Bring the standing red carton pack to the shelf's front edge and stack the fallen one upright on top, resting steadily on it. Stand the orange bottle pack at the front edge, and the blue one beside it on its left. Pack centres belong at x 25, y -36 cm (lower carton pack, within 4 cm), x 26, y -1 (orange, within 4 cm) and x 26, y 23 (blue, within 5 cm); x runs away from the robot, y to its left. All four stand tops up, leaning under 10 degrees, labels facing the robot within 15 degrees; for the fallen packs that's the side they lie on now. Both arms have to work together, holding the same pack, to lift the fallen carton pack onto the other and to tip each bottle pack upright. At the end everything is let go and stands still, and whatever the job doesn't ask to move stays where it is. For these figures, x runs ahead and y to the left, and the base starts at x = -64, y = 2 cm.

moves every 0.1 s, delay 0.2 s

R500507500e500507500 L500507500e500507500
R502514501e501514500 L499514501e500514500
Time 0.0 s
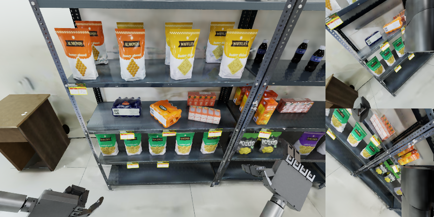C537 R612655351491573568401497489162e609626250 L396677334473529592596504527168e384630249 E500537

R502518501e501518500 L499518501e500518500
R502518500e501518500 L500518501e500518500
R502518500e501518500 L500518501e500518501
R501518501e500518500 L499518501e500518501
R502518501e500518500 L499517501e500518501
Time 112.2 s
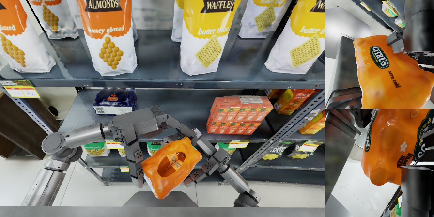C549 R513631299422517440553467422077e601624235 L498612298530576442558534574131e411621249 E500550

R500501500500501499471
R500500501500500500471
hold
hold
hold
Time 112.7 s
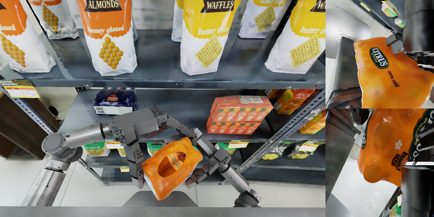C549 R514631300421518441552467421075e601624235 L498612298530576443558533574131e411621249 E500550

hold
R498499501503499497490 L497500499503500497490
R497497501505499495490 L494499498505499495490
R495494502508498492490 L490499495507497492490
R494492502510497490490 L488499493509497490490
R493491502511496490490 L487499493509497489490
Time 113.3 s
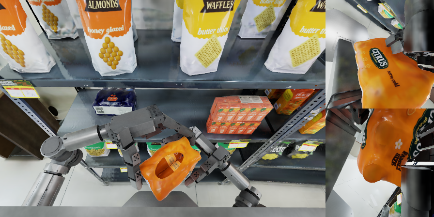C549 R513629300423525441551468420074e603624236 L496612298535578448559525577131e411622245 E500550

R493491502511496490490 L487500493509496489490
R492491503512496490490 L487500493510496490490
R492491503512496489490 L488500492511497490490
R491489502513496489490 L487500492512497489490
R490488502515496489490 L486501492513496488490
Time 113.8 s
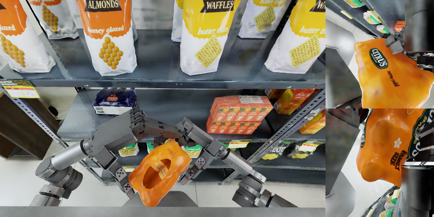C549 R509625301435550444551475418073e607623241 L489612294553578467556498583131e411623232 E500550

R489488501516496489490 L486501492514496488490
R488487501517496489490 L486501493515496488490
R487487501518496489490 L486502493516496489490
R487487500518496489490 L487502493516496489490
R487486499518496490490 L487502493517496490490
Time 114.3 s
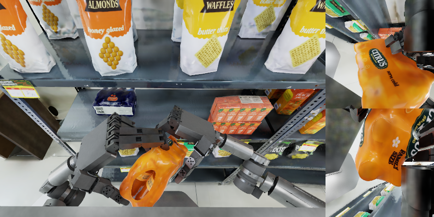C549 R503618302452576457554487417072e611620252 L482612290570571492546464581131e412622227 E500550

R487486499519495490490 L487502494518496491490
R487487498518496491490 L488502495517497491490
R487488498518496492490 L489502496517497492490
R489490498516496494490 L491502497515497494490
R491491498514497495490 L492502497513498495490
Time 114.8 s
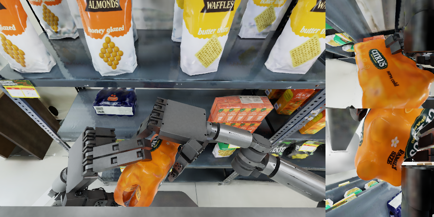C549 R495612301470594483559504420072e612614267 L475613287581555518531432567132e411623232 E500550

R493494498510498496490 L494501498510498496490
R494495499508499497490 L496501499508499497490
R497497500504499498490 L497502499504500498490
L499502500
L499503500500499500509
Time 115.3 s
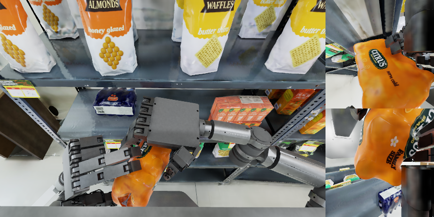C549 R491608300478597501563515424071e612608275 L472614286585544530523419554132e409624238 E500550

L499503499
L499503499500500500514
R500500500500500500476 L499504500
R500500500500500500476 L499505499
R500501499500500500476 L499505500501500500495
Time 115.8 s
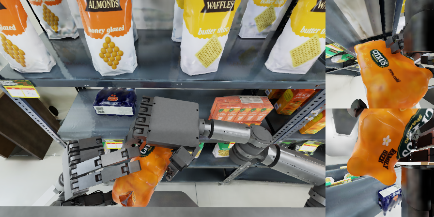C549 R492609301479598503563516424068e612607276 L471615286585543530523419554144e409624239 E500550

L498506500501500500504
L498506500
L498506500500499500507
L499507499
L499507499500500500507
